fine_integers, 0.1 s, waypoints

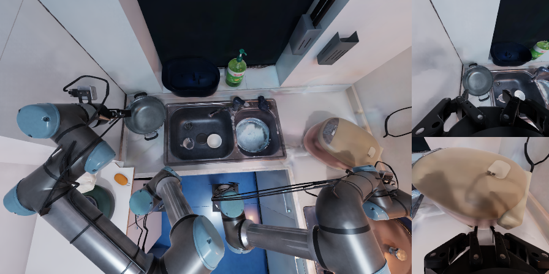R 152 -936 98, 52 -5 -85, -10 -99 0, 34. L 373 271 416, 48 0 -88, 0 -100 0, 88. Camera 106 -89 990, 27 0 -96, 1 -100 0
15206,-93593,9784,29946,-1578,8532,3406,37277,27075,41578,30432,-9,7718,8755

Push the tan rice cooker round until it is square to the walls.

18684,-95590,10812,30157,-393,8738,3438,37277,27075,41579,30432,-9,7718,8760
